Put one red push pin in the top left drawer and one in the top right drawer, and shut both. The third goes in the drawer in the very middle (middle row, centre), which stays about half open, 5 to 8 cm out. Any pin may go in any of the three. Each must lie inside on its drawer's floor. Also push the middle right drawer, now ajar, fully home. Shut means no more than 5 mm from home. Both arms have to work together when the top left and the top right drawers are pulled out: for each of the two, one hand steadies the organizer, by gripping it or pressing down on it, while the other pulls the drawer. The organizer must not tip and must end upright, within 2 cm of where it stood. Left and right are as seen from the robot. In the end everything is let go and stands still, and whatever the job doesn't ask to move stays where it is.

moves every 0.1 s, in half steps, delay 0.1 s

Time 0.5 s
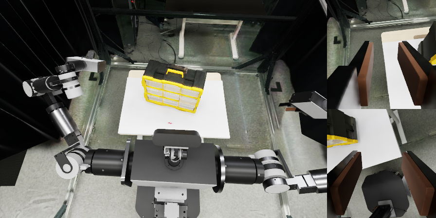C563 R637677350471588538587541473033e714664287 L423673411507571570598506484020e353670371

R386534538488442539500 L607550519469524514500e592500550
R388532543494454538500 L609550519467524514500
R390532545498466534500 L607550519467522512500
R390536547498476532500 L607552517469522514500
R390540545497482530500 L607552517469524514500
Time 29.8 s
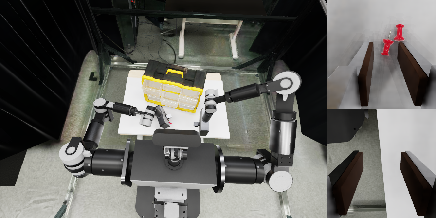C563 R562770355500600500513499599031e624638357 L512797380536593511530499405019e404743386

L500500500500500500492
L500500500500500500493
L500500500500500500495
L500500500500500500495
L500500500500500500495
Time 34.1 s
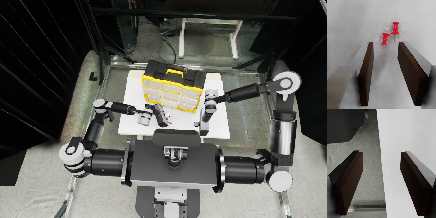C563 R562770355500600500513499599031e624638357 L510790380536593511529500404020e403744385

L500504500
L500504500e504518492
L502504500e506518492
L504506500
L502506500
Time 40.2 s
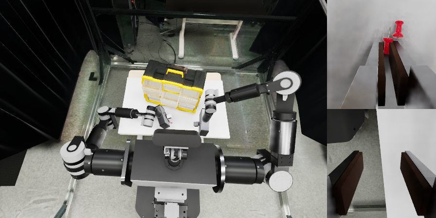C563 R562770355500600500513499599031e624638357 L512797380536593511529500404006e407756379

L500500500500500500506
hold
hold
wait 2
L496488498
L490474496
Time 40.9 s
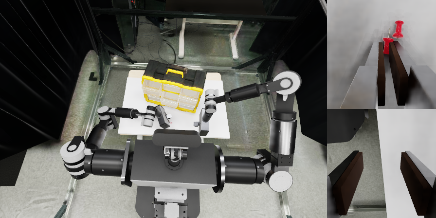C563 R562770355500600500513499599031e624638357 L512797380536593511529500404006e406755380

L477446489502518504500
L467422482504534510500
L457406476511556515500
L450394468513576519500
L451386480515580519500
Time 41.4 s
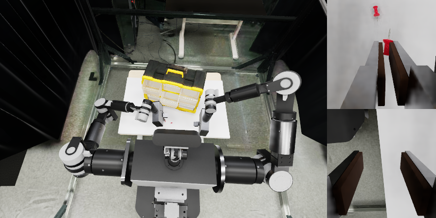C563 R562770355500600500513499599031e624638357 L502778374528596504493506400006e406739386

L454384494517582519500
L459384514517582519500
L463384530517582517500
L466386542519580515500
L466388550519578515500
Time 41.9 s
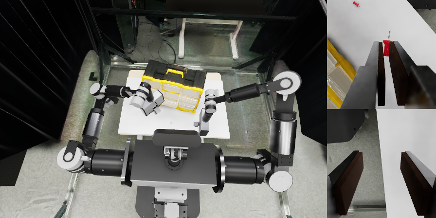C563 R562770355500600500513499599031e624638357 L490746377512599503421511440006e408710393

L468392550517576513500
L470396547515574513500
L479418557511560512500
L487438567506550508500
L498462578500536506500
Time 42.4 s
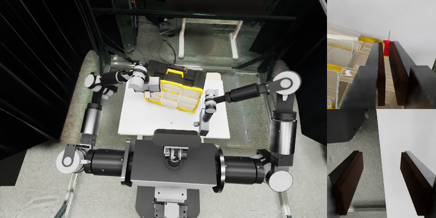C563 R562770355500600500513499599031e624638357 L482720393504599511400503506006e410691392

L506484590496524504500
L506500576496518504500
L505512560496512504500
L504534538496506502500
L501554518498502500500
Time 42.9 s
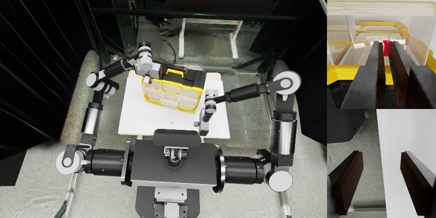C563 R562770355500600500513499599031e624638357 L483719412502600508404500526006e413689391

L500564508
L500568500
L498562498
L498558500
L500540500
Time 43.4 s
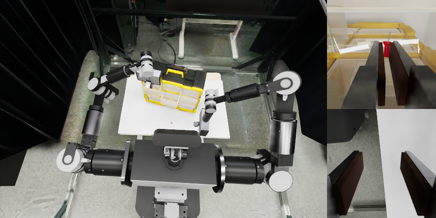C563 R562770355500600500513499599031e624638357 L483736414502600507404500527006e410700393

L500524500
L500510500
hold
hold
hold
L500500500500500500514
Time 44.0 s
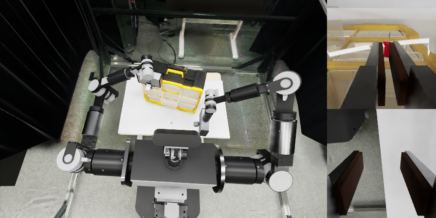C563 R562770355500600500513499599031e624638357 L483740414502600507404500527006e409704393

L500500500500500500510
hold
hold
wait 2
L500488500
L500474500
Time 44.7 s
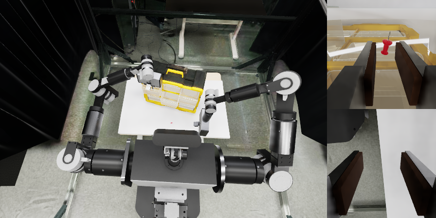C563 R562770355500600500513499599031e624638357 L483740414502600507404500527016e410703393

L500448498
L500428498
L500430498
L500438494
L495460476504500498500
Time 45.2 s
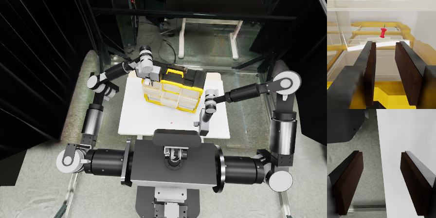C563 R562770355500600500513499599031e624638357 L483724413502600507404500527016e411693392

L490480460508500498500
L483492447510502498500
L481498435510502498500
L483508447508500498500
L488516463506500498500
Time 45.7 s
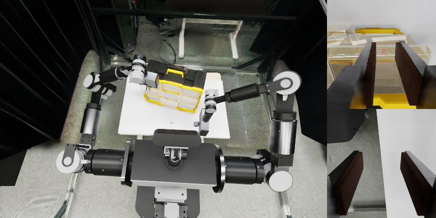C563 R562770355500600500513499599031e624638357 L479720400504599515404500527016e407692392

L495532486
L502544504
L507530524
L510514542
L514506551
